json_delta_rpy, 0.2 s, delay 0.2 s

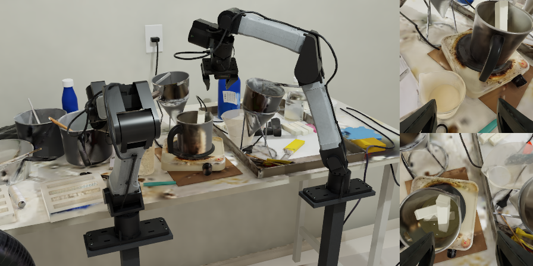R 316 -55 265, 49 -10 -87, -21 -98 -1, 59. L 271 206 164, 55 -68 -49, -72 -68 14, 58. Camera -953 469 675, 87 -32 -38, -35 -94 0

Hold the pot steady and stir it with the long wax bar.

{"right": {"position": {"x": 1.4, "y": 14.2, "z": -9.7}, "rotation": {"roll": -0.1, "pitch": -0.3, "yaw": -0.7}, "grip": 0.54}, "left": {"position": {"x": 0.3, "y": -10.2, "z": -9.2}, "rotation": {"roll": -1.1, "pitch": -1.5, "yaw": -2.5}, "grip": 0.53}}
